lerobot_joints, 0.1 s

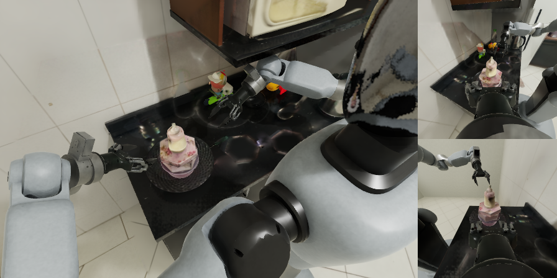R joints -14 43 -26 96 38 -24 -62, 449 -11 193, -3 85 -52, 100 3 0, 64. L joints 106 -16 -75 -109 -44 29 68, 400 279 248, 33 -72 -60, -91 -42 0, 89. Camera -54 318 811, 55 -33 -77, -52 -86 0
{"right_j1.pos": -13.8, "right_j2.pos": 42.9, "right_j3.pos": -26.0, "right_j4.pos": 95.9, "right_j5.pos": 37.6, "right_j6.pos": -23.9, "right_j7.pos": -61.8, "right_grip.pos": 63, "left_j1.pos": 105.6, "left_j2.pos": -16.4, "left_j3.pos": -74.9, "left_j4.pos": -109.0, "left_j5.pos": -43.9, "left_j6.pos": 29.2, "left_j7.pos": 68.1, "left_grip.pos": 88}

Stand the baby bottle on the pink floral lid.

{"done": true}
